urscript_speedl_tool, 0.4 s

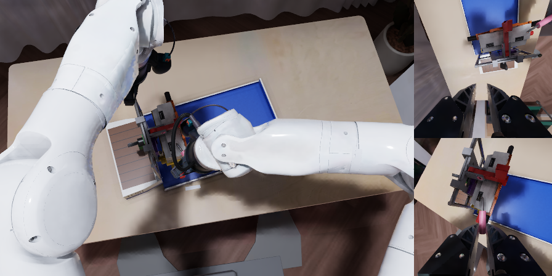R -35 800 206, -34 94 11, 78 21 60, 12. L -183 704 350, -24 97 1, 11 3 -99, 18. Camera 999, 0 95 32, 100 0 0

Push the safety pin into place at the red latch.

speedl(in_tool([0.045, -0.037, 0.024, -0.05, 0.05, 0.42]), a=5) # right
rq_move(255) # right
speedl(in_tool([0.001, -0.001, 0.002, 0.00, 0.00, 0.00]), a=5) # left
rq_move(199) # left
